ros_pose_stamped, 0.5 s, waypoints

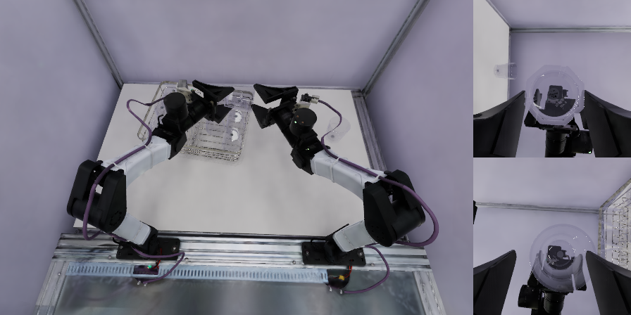R 403 -39 311, 88 46 7, 6 4 -100, 89. L 410 50 297, 78 -63 -4, 2 -3 100, 67. Camera -150 14 889, 50 1 -87, 3 -100 1
right_pose: {position: {x: 0.4025, y: -0.0388, z: 0.3111}, orientation: {x: -0.581, y: 0.355, z: -0.377, w: 0.628}}
right_gripper: {position: 0.0891}
left_pose: {position: {x: 0.4096, y: 0.0499, z: 0.2972}, orientation: {x: 0.652, y: 0.307, z: 0.301, w: 0.625}}
left_gripper: {position: 0.0671}

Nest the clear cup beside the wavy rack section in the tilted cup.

right_pose: {position: {x: 0.4002, y: -0.0281, z: 0.2971}, orientation: {x: -0.609, y: 0.348, z: -0.354, w: 0.619}}
right_gripper: {position: 0.0680}
left_pose: {position: {x: 0.4029, y: 0.0423, z: 0.3001}, orientation: {x: 0.654, y: 0.292, z: 0.288, w: 0.636}}
left_gripper: {position: 0.0500}
